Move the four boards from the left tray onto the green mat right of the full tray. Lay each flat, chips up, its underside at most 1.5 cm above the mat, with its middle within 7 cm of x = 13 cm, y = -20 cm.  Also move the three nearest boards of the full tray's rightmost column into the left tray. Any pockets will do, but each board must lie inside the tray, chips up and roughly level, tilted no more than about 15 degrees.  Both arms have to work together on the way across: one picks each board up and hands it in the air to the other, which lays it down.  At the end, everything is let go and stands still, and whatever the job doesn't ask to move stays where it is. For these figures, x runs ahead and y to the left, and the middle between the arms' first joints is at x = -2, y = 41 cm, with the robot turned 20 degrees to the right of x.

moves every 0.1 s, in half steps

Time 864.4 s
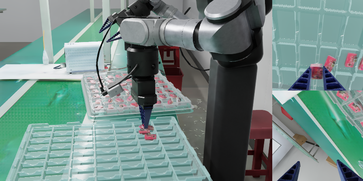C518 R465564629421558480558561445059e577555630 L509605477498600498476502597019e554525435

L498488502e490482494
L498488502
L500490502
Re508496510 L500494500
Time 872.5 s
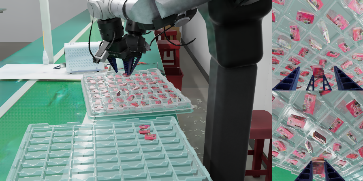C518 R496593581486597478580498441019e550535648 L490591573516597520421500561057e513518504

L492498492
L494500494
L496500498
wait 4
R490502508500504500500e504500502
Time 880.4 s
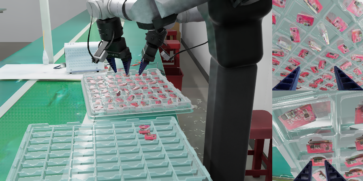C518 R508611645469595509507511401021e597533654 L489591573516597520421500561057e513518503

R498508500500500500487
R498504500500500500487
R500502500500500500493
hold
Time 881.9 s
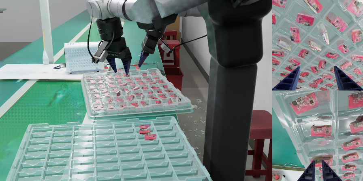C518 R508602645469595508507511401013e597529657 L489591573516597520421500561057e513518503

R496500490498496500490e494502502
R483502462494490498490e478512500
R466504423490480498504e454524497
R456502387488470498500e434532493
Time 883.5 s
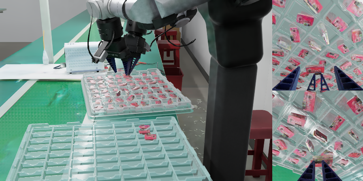C518 R495594580484597480579500439012e550536647 L489591573516597520421500561057e513518503

hold
R498500500500500500504
hold
hold
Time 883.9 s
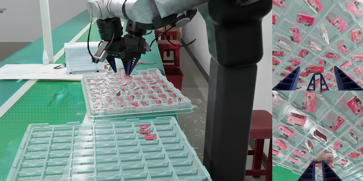C518 R495594580484597479579500439012e550536647 L489591573516597520421500561057e513518504

R498500500500500500490 L516516512500500498488
L526528521498500496488
R498500498500500500504 L533532523496502494493
L518520512
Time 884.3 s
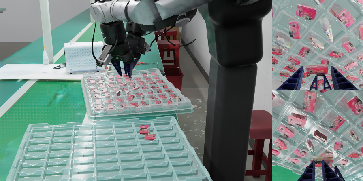C518 R495594580484597480579500439012e550536647 L493595576518596519421503562046e514520507

L506508504500500500482
R500500500500500500490 L502502500500500500482
L502502500500500500490
R500500498500500500504 L502502500500500500492
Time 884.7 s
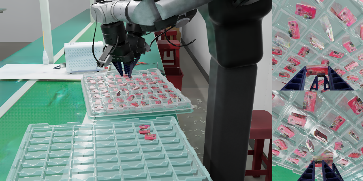C518 R495594580484597480579500439012e550536647 L493595577518597519421502562036e515520507

L502502500500500500492
L502502500500500500492
R500500500500500500514
R500500500500500500510
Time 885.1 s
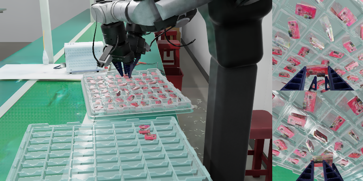C518 R495594580484597480579500439016e550536647 L493595577518597519421502562036e515520507

R500498498500500500505
hold
hold
hold
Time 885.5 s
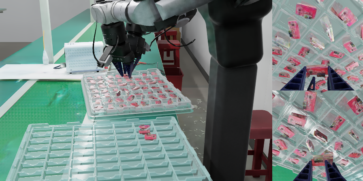C518 R495594580484597480579500439022e550536647 L494596577518597519421502562036e515520507

R506496508500500500536
R512492516500500500536
R512490520500500500524 Le494486500
R510492516500500500506 Le492484500
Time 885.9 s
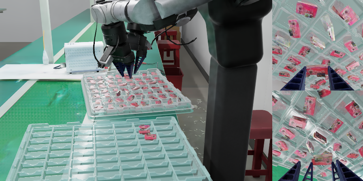C518 R497592582484597480579500439057e552535649 L494596577518596519421503562036e514519507

R508494512 L496498496
R508496512
R508496512
R508496510
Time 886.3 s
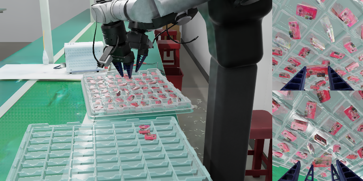C518 R498591584484597480579500439058e553534651 L494596576518597519421502562036e514518507

R506494510
R504496508
R502500506 Le496488502
Le496488502
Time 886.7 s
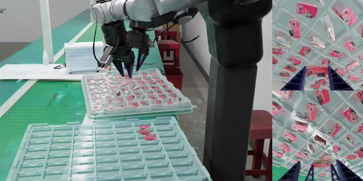C518 R499590585484597480579500439058e554533652 L494596576518596519421503562036e513517507

hold
hold
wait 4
L500500498500498498490e500502500
L502502492504494494490e502512484
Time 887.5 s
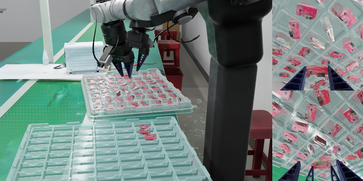C518 R499590585484597480579500439058e554533652 L494595576519596520421503561036e513518505

L504506480510488488490e503528462
L501510464516482484490e509542438
L497510448520478484490e516550420
L493512430520472484490e528556405
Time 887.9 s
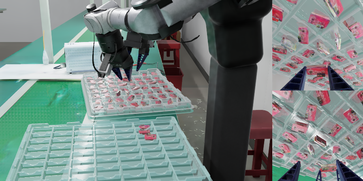C518 R499590585484597480579500439058e554533652 L493597568525591534413505550036e516526492

L486516408520468486490e542558397
L482518384518464488490e556558389
L481522356512460492490e572550384
L484524334506460496490e584540384
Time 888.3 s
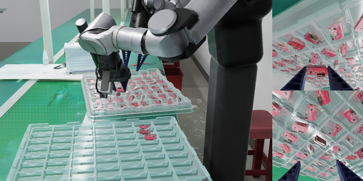C518 R499590585484597480579500439058e554533652 L489601542520585549404508525036e528536469

L494524316498460500490e594528388
L504520306492462504490e600514394
L516512304486468504490e602500406
L528506309480472504490e596486418
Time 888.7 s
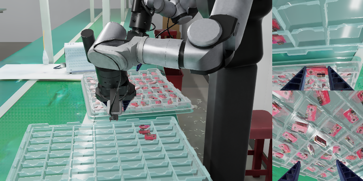C518 R499590585484597480579500439058e554533652 L490604502505589546400506500036e547538449

L532496325478476506490e589478430
L537490349478484504490e577474442
L533488377480488504490e561472457
L526488411484492504490e545478471
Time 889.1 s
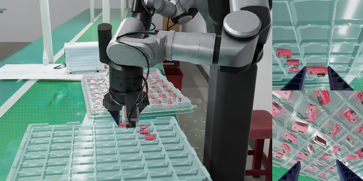C518 R499590585484597480579500439058e554533652 L496602473497595532401501487036e561533437

L517492448490496502490e526486483
L508496480e508494494
L502500494
hold
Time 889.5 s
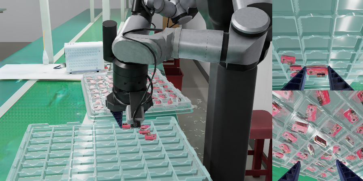C518 R499590585484597480579500439058e554533652 L497601469496595530401500486036e564532436

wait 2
L502528500
L504556500
L508566504
L506558500
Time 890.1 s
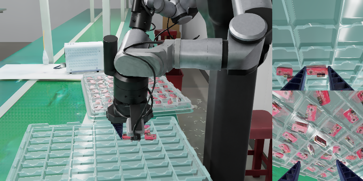C518 R499590585484597480579500439058e554533652 L498611469496596529401500487036e565535438

L504544500
L502530500
L500524502
L500516502498502500514
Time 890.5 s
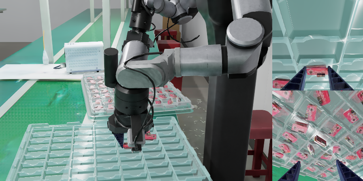C518 R499590585484597480579500439058e554533652 L498617469496596529401500486036e565537440

L500506502498502500505
hold
hold
hold
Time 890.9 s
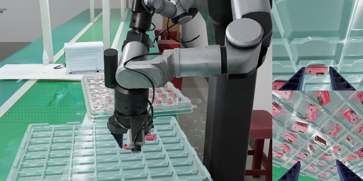C518 R499590585484597480579500439058e554533652 L498618469496596528401500487041e564537440

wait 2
L500476500
L500452500
L500464498
L500490498
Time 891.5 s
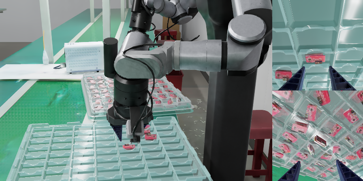C518 R499590585484597480579500439058e554533652 L498612469496596528401499488041e564535438

L504502498
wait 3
L502500500e500500500
L504500504502508500500e496500500
L504500510502518502500e492498500
L504500516500524504500e488496500
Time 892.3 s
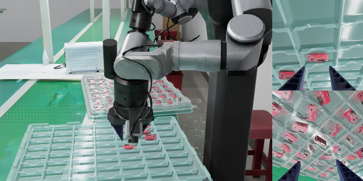C518 R499590585484597480579500439058e554533652 L499612470498596529400499496041e564535439

L504500520500532504500e484496500
L507500524502540506500e480496502
L507500524502544506500e480494500
L511500524502548506500e478492500
